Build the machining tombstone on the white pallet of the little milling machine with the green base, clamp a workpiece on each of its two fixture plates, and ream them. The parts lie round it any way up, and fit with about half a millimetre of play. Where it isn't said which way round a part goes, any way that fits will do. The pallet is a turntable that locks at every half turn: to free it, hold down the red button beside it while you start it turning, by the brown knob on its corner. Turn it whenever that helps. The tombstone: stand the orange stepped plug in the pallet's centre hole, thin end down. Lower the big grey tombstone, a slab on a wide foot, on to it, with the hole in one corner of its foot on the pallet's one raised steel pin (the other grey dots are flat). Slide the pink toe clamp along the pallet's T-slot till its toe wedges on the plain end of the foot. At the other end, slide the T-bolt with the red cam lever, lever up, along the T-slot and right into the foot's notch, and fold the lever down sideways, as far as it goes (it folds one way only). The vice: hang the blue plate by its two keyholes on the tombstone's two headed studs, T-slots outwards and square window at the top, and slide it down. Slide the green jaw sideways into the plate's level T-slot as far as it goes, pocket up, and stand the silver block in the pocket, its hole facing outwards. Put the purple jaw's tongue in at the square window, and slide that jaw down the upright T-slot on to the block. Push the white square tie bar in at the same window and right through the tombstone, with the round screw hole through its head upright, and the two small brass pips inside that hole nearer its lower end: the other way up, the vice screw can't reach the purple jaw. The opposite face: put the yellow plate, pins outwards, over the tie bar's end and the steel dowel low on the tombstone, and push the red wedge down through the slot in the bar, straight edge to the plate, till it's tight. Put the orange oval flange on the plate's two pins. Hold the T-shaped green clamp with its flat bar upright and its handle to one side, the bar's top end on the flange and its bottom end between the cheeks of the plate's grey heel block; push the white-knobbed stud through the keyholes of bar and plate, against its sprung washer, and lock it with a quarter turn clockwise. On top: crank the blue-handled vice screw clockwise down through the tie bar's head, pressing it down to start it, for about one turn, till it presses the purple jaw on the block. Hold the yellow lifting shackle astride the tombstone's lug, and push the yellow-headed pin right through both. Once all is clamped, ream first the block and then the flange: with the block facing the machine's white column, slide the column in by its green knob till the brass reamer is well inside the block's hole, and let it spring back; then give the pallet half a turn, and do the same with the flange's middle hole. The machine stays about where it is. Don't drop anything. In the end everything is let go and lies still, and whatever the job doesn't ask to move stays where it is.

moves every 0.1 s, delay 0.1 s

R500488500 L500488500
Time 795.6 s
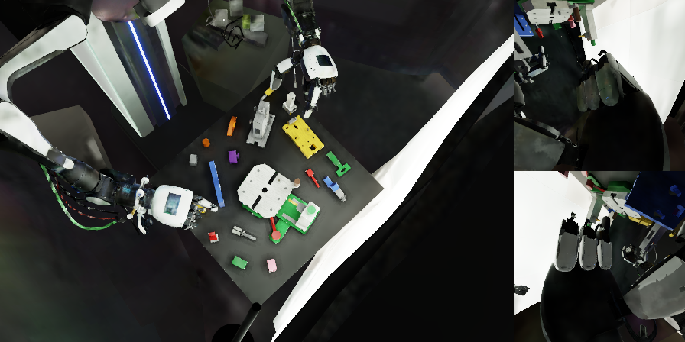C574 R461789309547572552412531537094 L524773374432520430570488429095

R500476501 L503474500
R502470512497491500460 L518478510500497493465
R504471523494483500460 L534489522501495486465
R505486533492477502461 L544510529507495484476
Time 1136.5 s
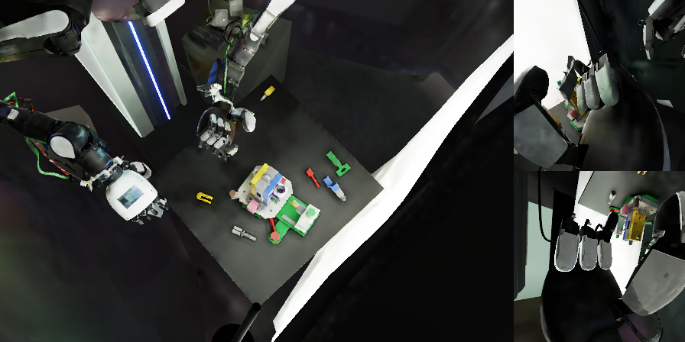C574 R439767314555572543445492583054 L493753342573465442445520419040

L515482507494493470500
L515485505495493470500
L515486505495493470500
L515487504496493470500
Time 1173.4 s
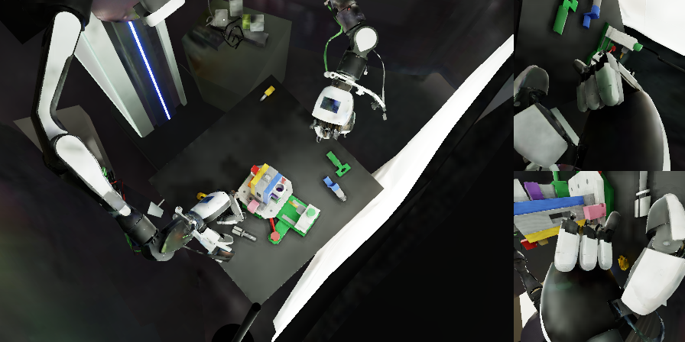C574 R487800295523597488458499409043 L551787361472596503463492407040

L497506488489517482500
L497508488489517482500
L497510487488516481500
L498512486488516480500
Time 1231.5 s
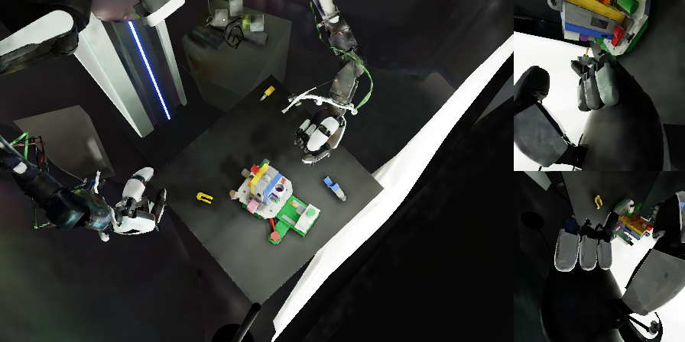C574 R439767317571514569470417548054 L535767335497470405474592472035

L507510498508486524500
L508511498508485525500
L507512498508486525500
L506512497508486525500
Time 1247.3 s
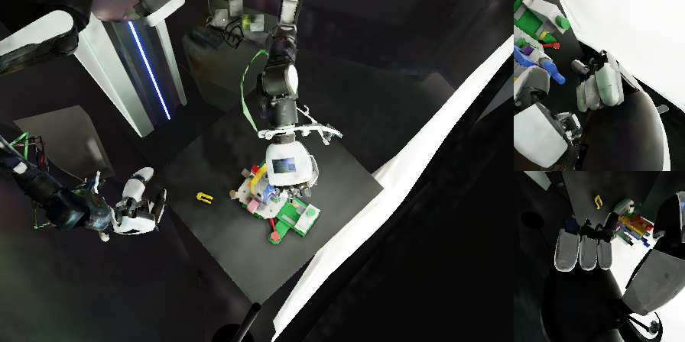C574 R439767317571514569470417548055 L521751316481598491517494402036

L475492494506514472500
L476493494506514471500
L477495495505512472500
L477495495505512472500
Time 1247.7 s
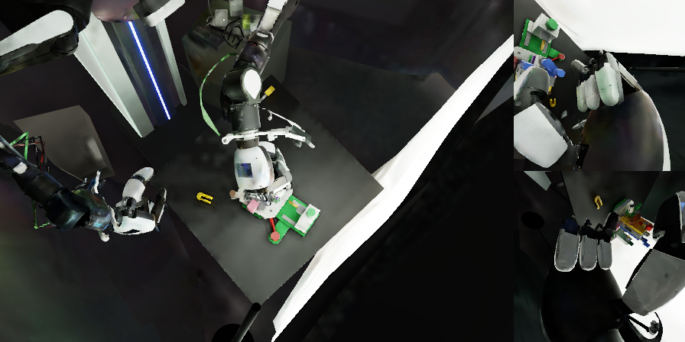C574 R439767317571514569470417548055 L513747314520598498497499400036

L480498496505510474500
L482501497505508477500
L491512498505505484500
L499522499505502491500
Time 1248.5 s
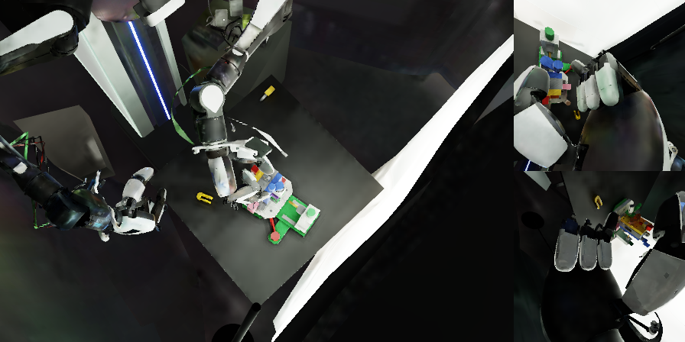C574 R439767317571514569470417548055 L507753312557582502485513402036

L501498500
hold
hold
hold
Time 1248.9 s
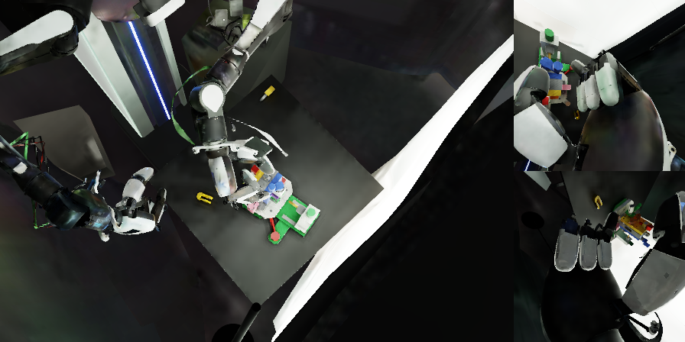C574 R439767317571514569470417548055 L507752312557582502485512402036

hold
L502504501
L505508501
L506510501
L504509502
L503507502500499501500
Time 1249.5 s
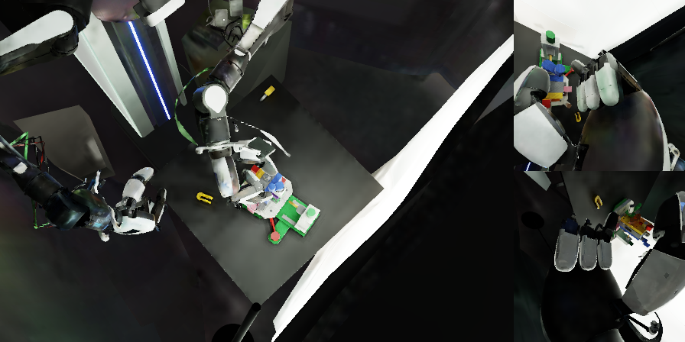C574 R439767317571514569470417548055 L509754312557582501485512402036

L503506501
L504507501
L504509501
L503508502
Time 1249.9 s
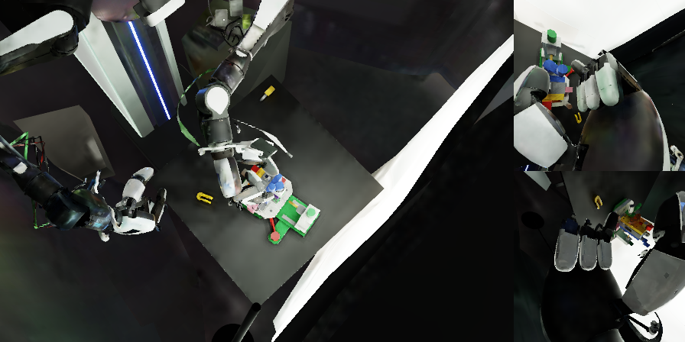C574 R439767317571514569470417548055 L510756313557582501485511402036

L502504501500499500465
L501502500500500500465
L500501500501500500481
L499502500501500500492
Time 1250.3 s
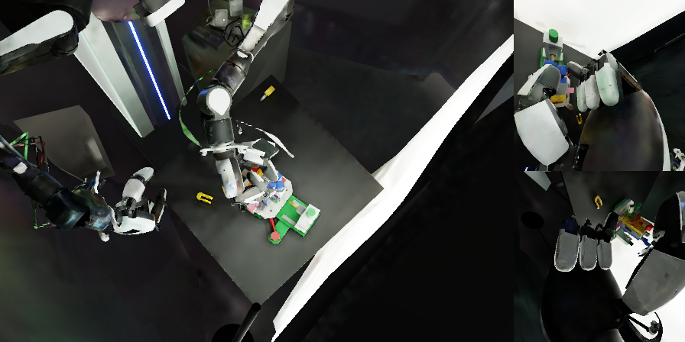C574 R439767317571514569470417548055 L511757313557582501485511402012

L499501500500500500492
L500501500500500500492
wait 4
L500501501500500500514
L500501501500500500512
L499502502500500500508
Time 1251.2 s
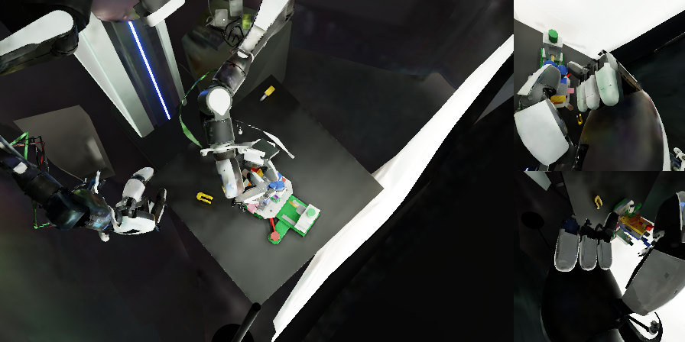C574 R439767317571514569470417548055 L511757313557582501485511402013

L499503503500500500505
L499503502500500500484
L500500501500500500484
L501498501500500500492
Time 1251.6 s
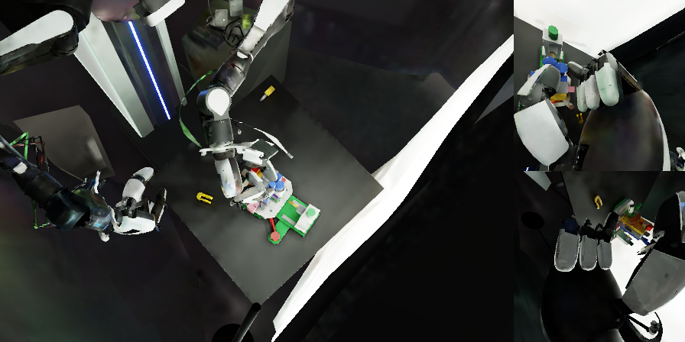C574 R439767317571514569470417548055 L510759313557582501485512402012

L501498500500500500492
L501498500499499500492
hold
hold
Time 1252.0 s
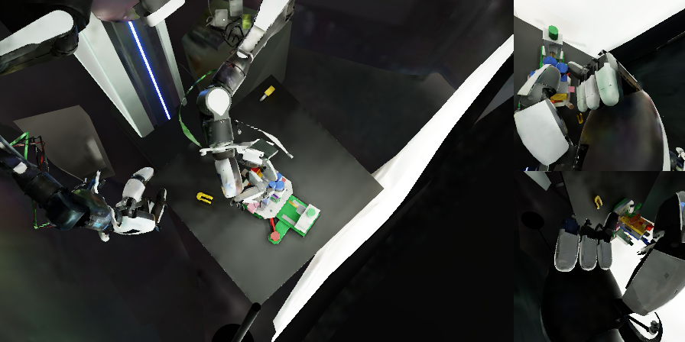C574 R439767317571514569470417548055 L510759313557582501485511402012

hold
hold
L500502503
L500503506501499501492
L501503506
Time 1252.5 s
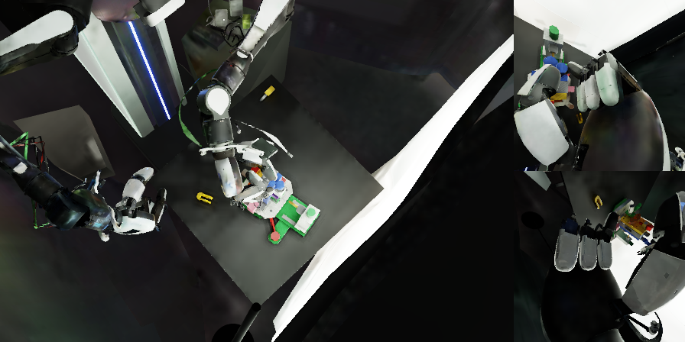C574 R439767317571514569470417548055 L510759314556583501486511402012

L502504507
L502505507501499501492
L503505508
L504504508
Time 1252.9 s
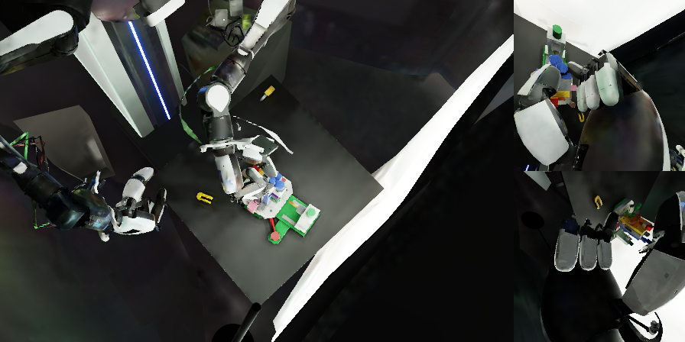C574 R439767317571514569470417548055 L510759316556583501486511402012

L505504509
L506504509
L507504508
L507504507
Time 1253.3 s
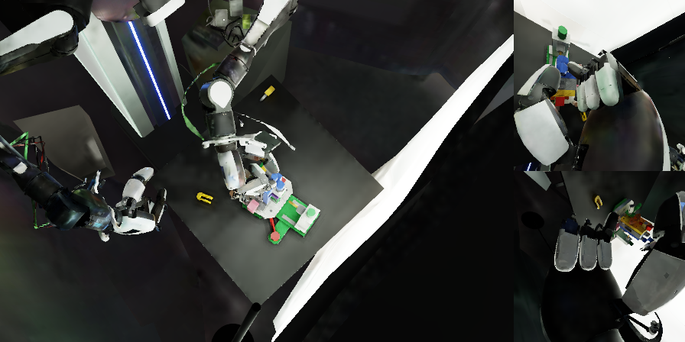C574 R439767317571514569470417548055 L512759318556583502486512402012

L507503505
L506503504500500500492
L505503503
L507502503
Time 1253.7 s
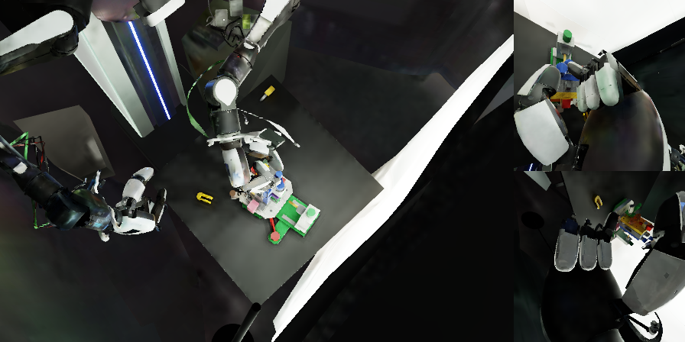C574 R439767317571514569470417548055 L514759320556583502486512402012

L509502502
L510503502
L510502501
L508502499
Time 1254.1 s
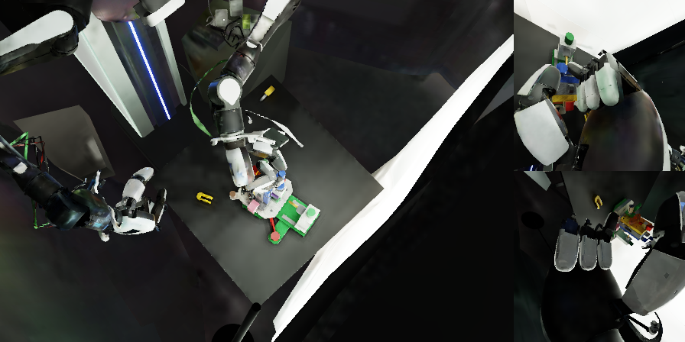C574 R439767317571514569470417548055 L516760320556583502486511402012

L508502499
L507502497
L507502495500500500492
L505502496
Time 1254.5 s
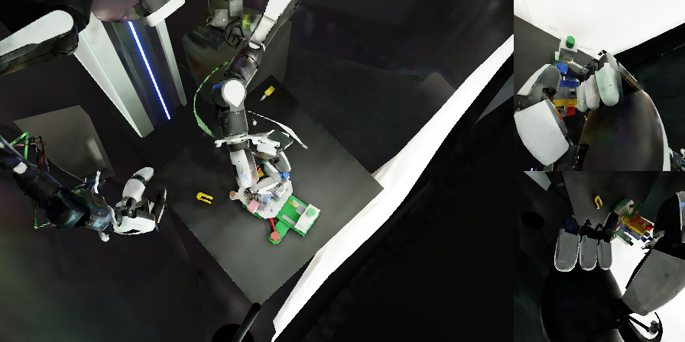C574 R439767317571514569470417548055 L519760319556583502486512402012

L503502495
L502502493
L502502493500501501492
L500502493
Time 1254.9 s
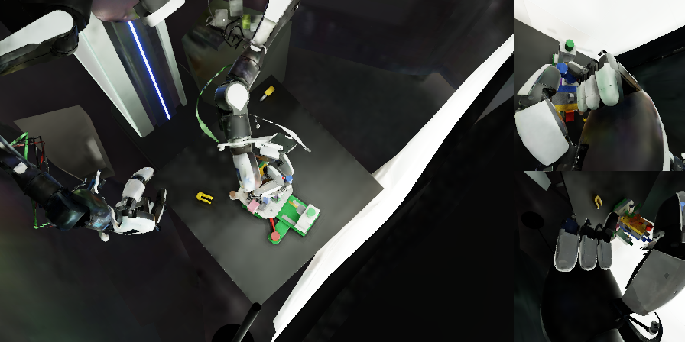C574 R439767317571514569470417548055 L520760317556583502486512402012

L499502492
L498502492
L497502492
L496502492
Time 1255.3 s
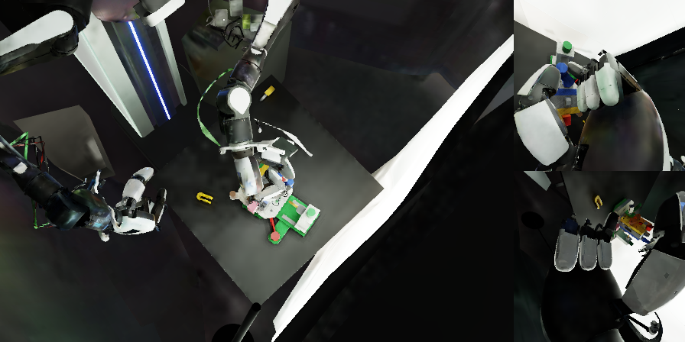C574 R439767317571514569470417548055 L521760315556583502486512402012

L495502492
L494501492499502501492
L494499492
L494498492499502500492
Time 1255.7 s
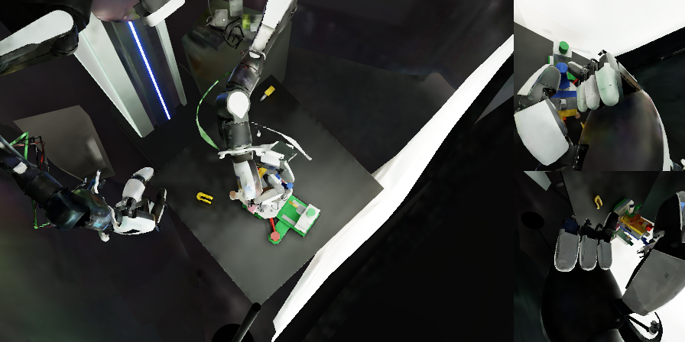C574 R439767317571514569470417548055 L520760312556583502486512402012

L493497492
L492499493
L490500493
L490500494
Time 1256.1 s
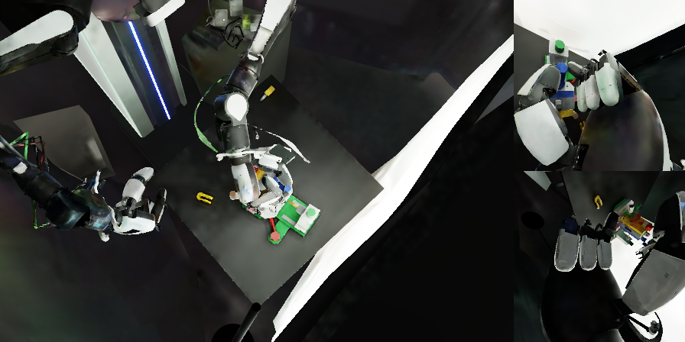C574 R439767317571514569470417548055 L519760311556583501486512402012

L489501495
L489501496
L489501496
L488501498
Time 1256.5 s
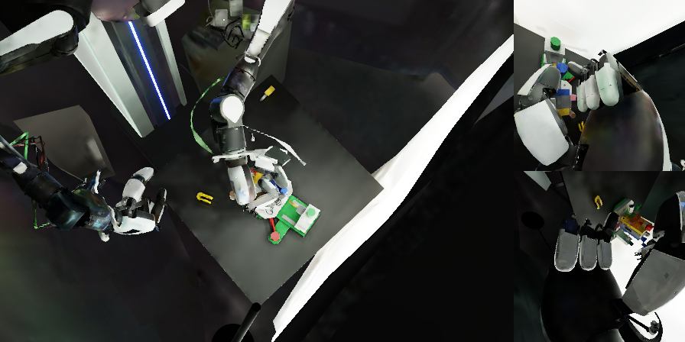C574 R439767317571514569470417548055 L517760310557582501486511402012

L488501499
L489501499
L490501502500500500492
L491501504
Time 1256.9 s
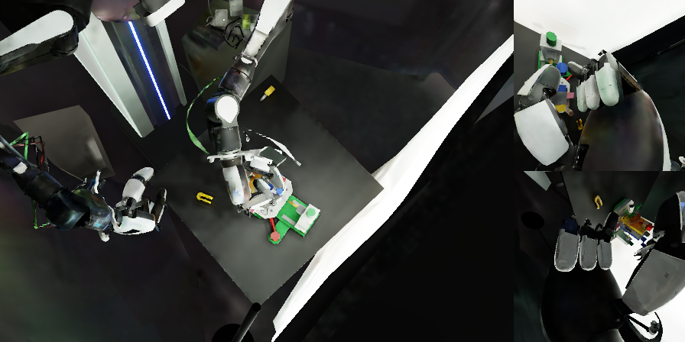C574 R439767317571514569470417548055 L514760310556583500485511402012

L492501503
L494501505
L496501506501499500493
L496501506
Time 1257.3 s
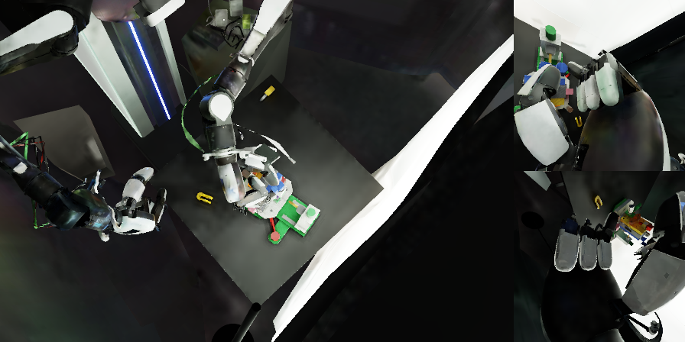C574 R439767317571514569470417548055 L511761311556583501485511402011

L498500506
L499500507
L500500507
L502500507
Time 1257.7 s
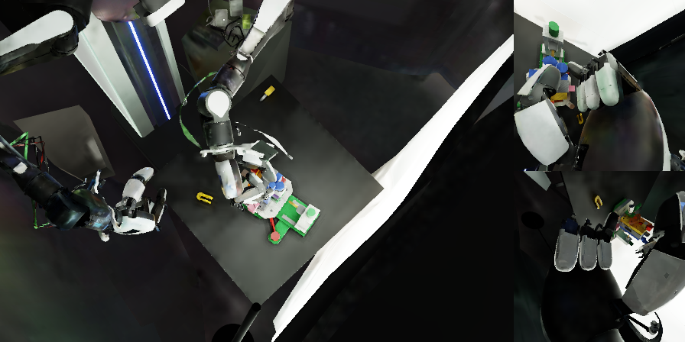C574 R439767317571514569470417548055 L510761314556583502486512402011

L503500507
L504500507500499499493
L505500507
L506500507
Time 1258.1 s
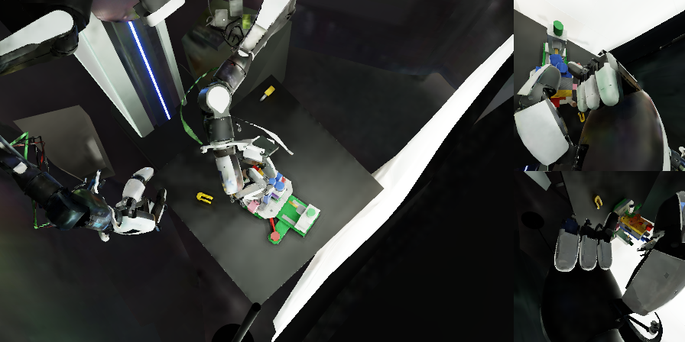C574 R439767317571514569470417548055 L510761316556583502486511402011

L507500507
L508500506
L509499505
L508499504
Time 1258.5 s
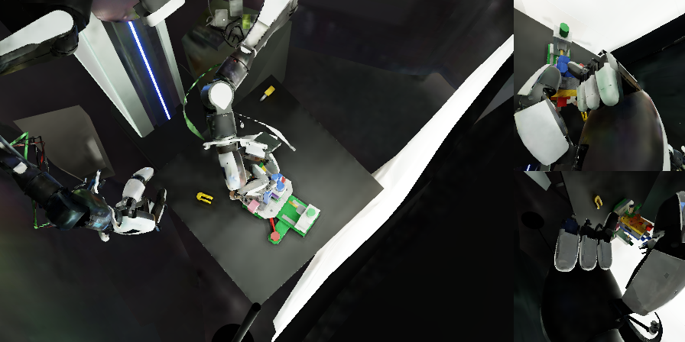C574 R439767317571514569470417548055 L512762319556583502487512402011

L508499503
L509499503499500498493
L510499503
L512499502
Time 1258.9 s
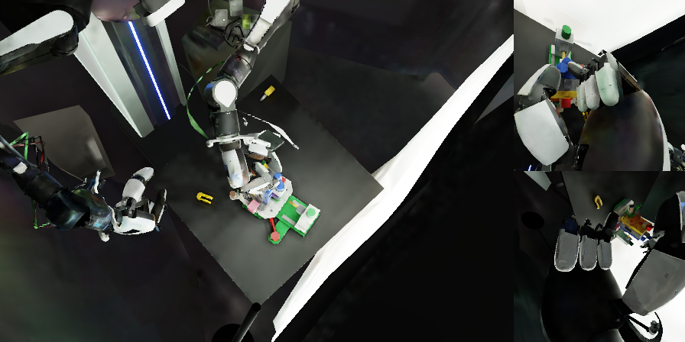C574 R439767317571514569470417548055 L513762319556583501485511402011

L514499501
L514499501
L515499500
L517499498
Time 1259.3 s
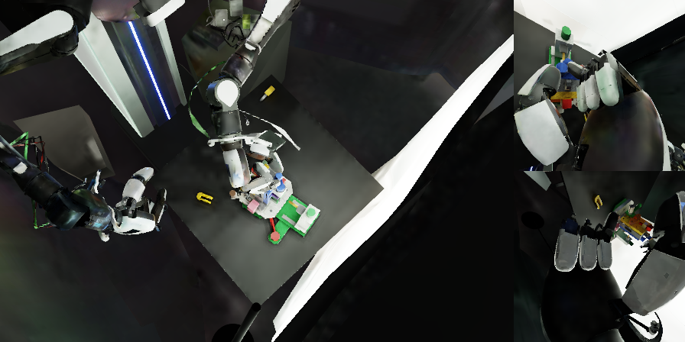C574 R439767317571514569470417548055 L514762319556583500484511402011

L500500500500500500493
L500500500
L502500500
L502500499
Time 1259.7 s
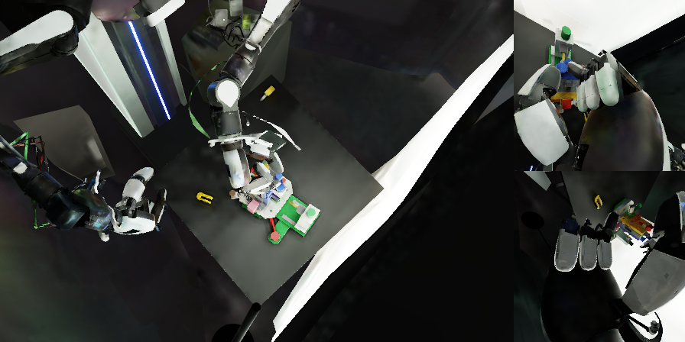C574 R439767317571514569470417548055 L514762319555583500484511402011

L502500499
L505500501
L508500503500498499493
L511500505501497499493
L515500506501496498493
L518500507501496498493
L520500508501495497493
L521499509501494497493
